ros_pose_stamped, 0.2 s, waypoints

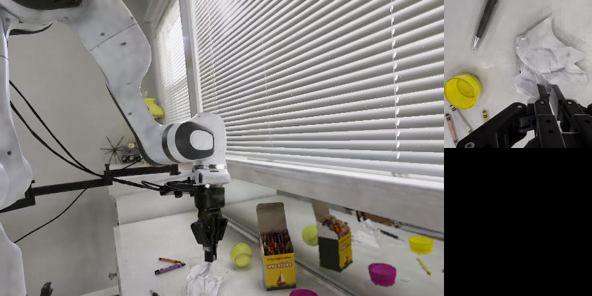R 393 157 92, -12 -16 -98, 71 68 -20, 11. Camera 259 -530 391, 26 96 -6, 96 -27 -9
pose: {position: {x: 0.3930, y: 0.1567, z: 0.0920}, orientation: {x: -0.388, y: -0.916, z: 0.097, w: 0.026}}
gripper: {position: 0.0110}

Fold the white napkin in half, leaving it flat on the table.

pose: {position: {x: 0.3990, y: 0.1663, z: 0.0809}, orientation: {x: -0.393, y: -0.911, z: 0.115, w: 0.045}}
gripper: {position: 0.0005}
